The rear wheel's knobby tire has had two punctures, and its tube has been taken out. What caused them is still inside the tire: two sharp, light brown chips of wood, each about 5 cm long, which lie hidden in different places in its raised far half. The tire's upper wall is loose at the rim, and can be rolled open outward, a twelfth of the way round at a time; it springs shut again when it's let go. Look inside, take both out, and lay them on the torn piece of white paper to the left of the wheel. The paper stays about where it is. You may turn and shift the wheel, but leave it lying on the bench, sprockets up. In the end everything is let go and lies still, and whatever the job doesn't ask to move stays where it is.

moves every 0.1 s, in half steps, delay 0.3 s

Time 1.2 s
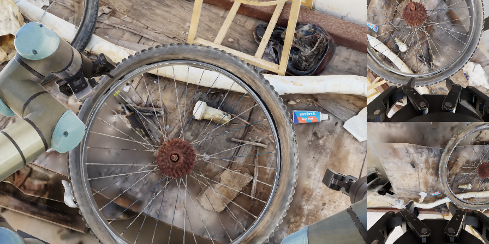C563 R586695315522586545408503539087 L447745404522594526419533451081

L511572525
L505538514
L500518504
hold
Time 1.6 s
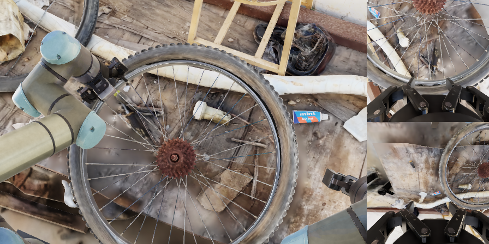C563 R586695315522586545408503539087 L451761410523594525425533443081

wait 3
L507518510
L513534519498500498500
L511540521
L507528516
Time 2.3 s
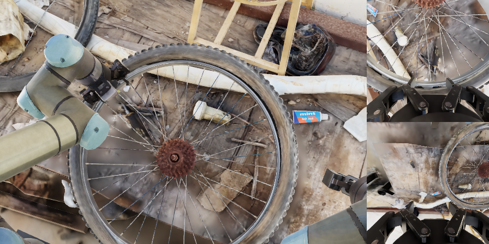C563 R586695315522586545408503539087 L452763411523594525425533443081

L501514510
L498510508
L493504510
L491500515
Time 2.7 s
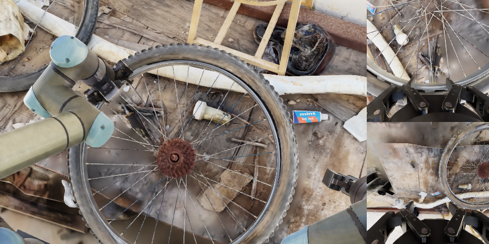C563 R586695315522586545408503539087 L453769414523594524425533442081

L489492513
L489488511
L488480505
L488474505
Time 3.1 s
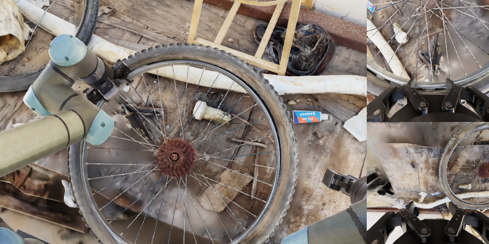C563 R586695315522586545408503539087 L452769416523594523425533442081

L492480502
L496490504
L500496502
L500498502
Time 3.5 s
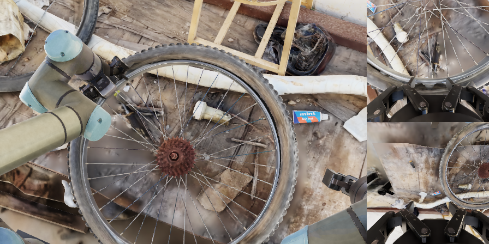C563 R586695315522586545408503539087 L450766416523594523425533442081

L500498502
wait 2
L502500500
L504502498502498502500
L508502492
L507502486
L509494481
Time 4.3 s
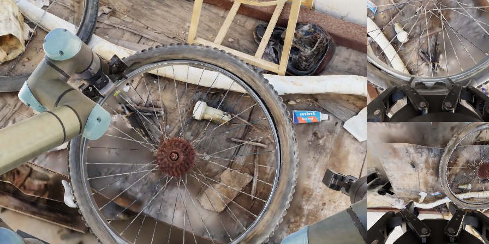C563 R586695315522586545408503539087 L450766416523594524425533442081

L507488480
L528476497500512504500
L545470516502522508500
L574466538505536514500
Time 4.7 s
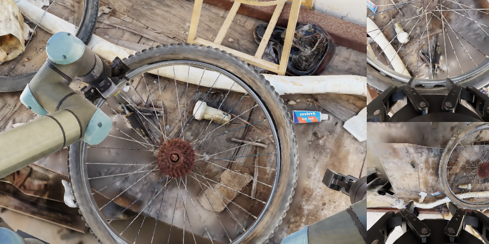C563 R586695315522586545408503539087 L452764414522594525426533442081

L586472543505542516500
L602474543505548518500
L608474538505548518500
L595480525505540516500
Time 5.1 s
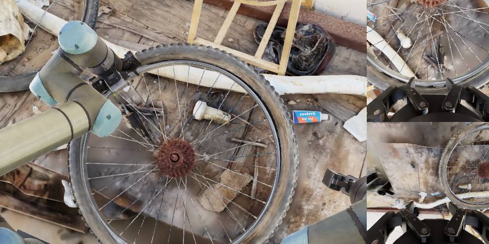C563 R586695315522586545408503539087 L463758419520595523414529458081

L579486516505532514500
L540498504502516508500
L518500501500508502500
L500504498
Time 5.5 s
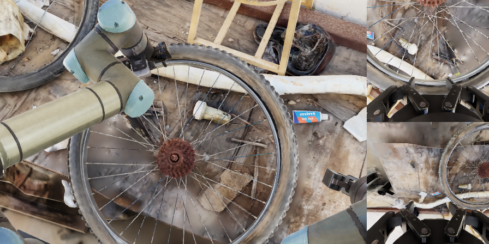C563 R586695315522586545408503539087 L480754425517596522404521483081

L500504498
L500506498
L500506498
L500504498
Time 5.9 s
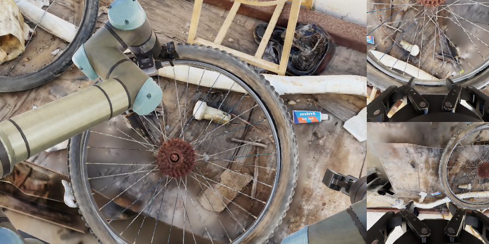C563 R586695315522586545408503539087 L483753425517596522403520486081

hold
hold
hold
L506520506
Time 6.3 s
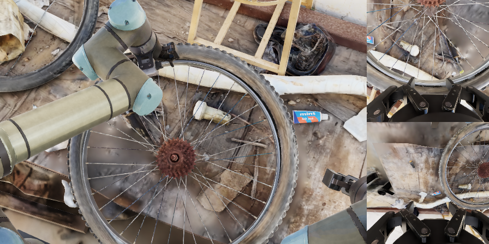C563 R586695315522586545408503539087 L483754425517596522403520486081

L513536511500502502500
L513538513
L507526510
L503512510
L501508510
L499500514
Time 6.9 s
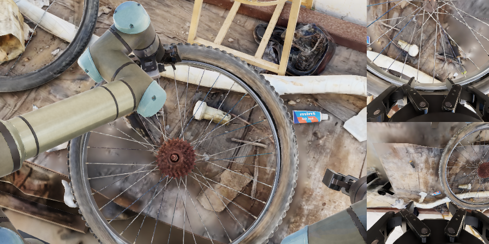C563 R586695315522586545408503539087 L484759427516596521403519487081

L499494518
L497486516
L497482512
L496474508
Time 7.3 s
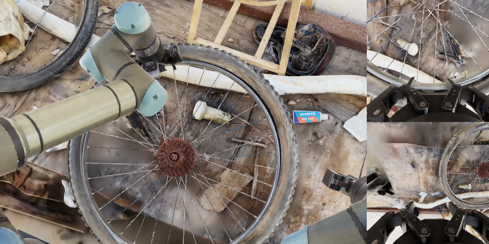C563 R586695315522586545408503539087 L484760429516596521403519487081

L496468506
L496474504
L498484504
L500492504
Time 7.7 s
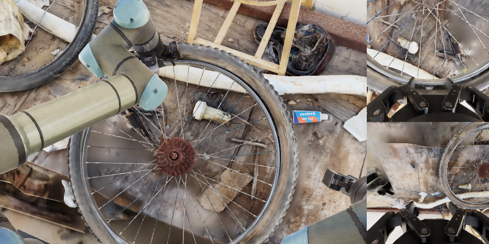C563 R586695315522586545408503539087 L483758430516597521403519487081

L500492502
L500492502
L500494502
hold
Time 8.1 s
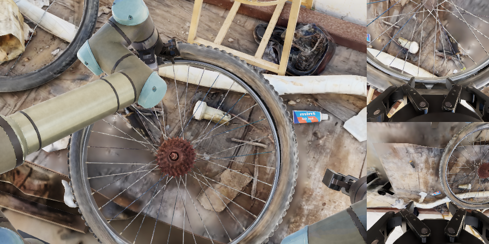C563 R586695315522586545408503539087 L483756430516597521403519487081

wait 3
L502500498
L502504494
L503504488
L501506482
L501498478
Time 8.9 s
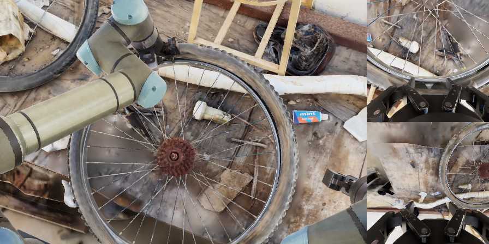C563 R586695315522586545408503539087 L483755430516596522403519487081

L499492474
L527484479500512506500
L553484485503522510500
L590484493505536514500
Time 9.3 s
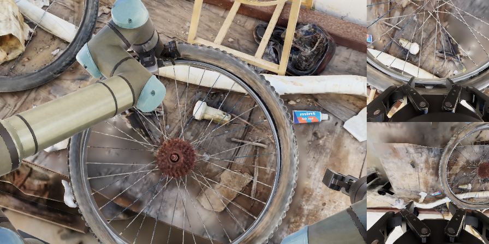C563 R586695315522586545408503539087 L484755427516596522403520487081

L602492493505542516500
L615496486505548520500
L617498478505548520500
L599504473505540518500
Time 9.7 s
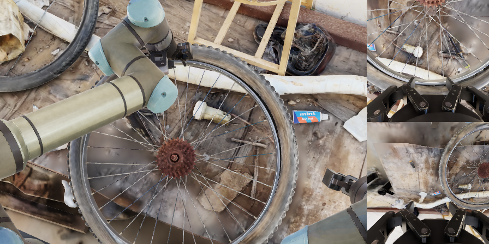C563 R586695315522586545408503539087 L497750426514596522401513506081

L579506474503532514500
L539508484500518508500
L518508491498508504500
L498508496
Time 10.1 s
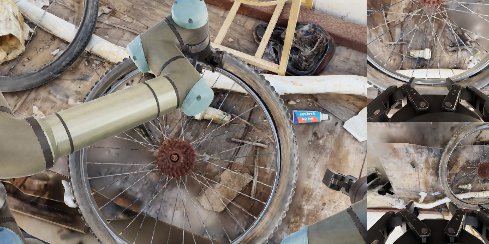C563 R586695315522586545408503539087 L515749422510597523405502532081

L500508496
L500508496
L500508496
L500506496
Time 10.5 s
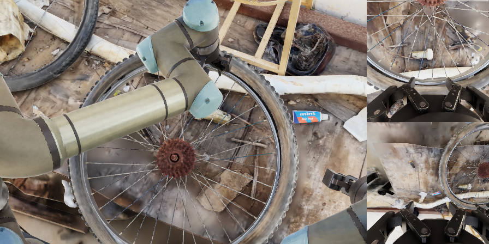C563 R586695315522586545408503539087 L517749421509597523406501535081

L500506498
hold
hold
hold
hold
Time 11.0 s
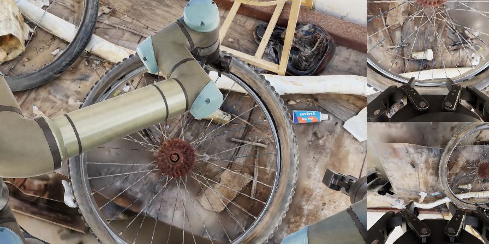C563 R586695315522586545408503539087 L517750421509597522406500535081

L504518506
L509536510
L507538512
L505528510
L503514510
L503510510
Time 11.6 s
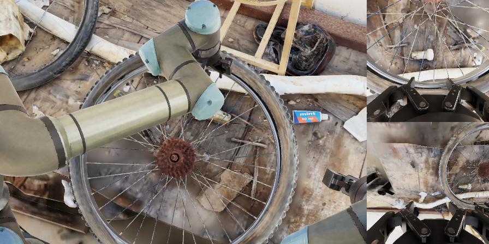C563 R586695315522586545408503539087 L519755422509597522406500535081

L503500514
L505494516
L505488514
L503484510
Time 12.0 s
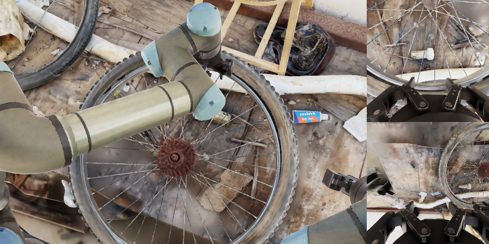C563 R586695315522586545408503539087 L519757424509597522406500535081

L502476508
L502470506
L500478504
L500486504
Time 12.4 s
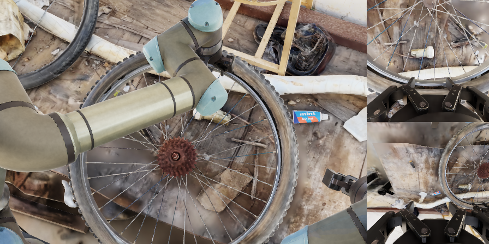C563 R586695315522586545408503539087 L520755425508597522406500535081

L500492504
L500492504
L500492502
L500492502
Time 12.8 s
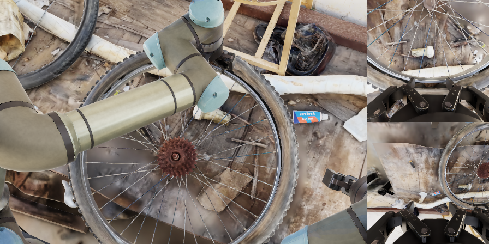C563 R586695315522586545408503539087 L520753426508597521406500535081

L500494502
L500496502
hold
hold
hold
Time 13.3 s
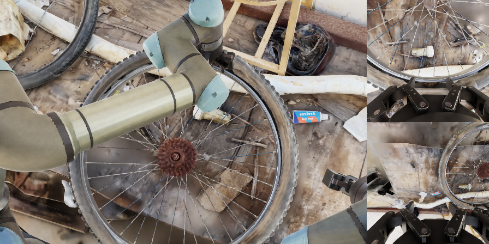C563 R586695315522586545408503539087 L520752426508597522406500535081

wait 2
L500500504509500510500
L500500508515500519500
L501500510521500525500
L499502510523500523500
L503498512522490507500
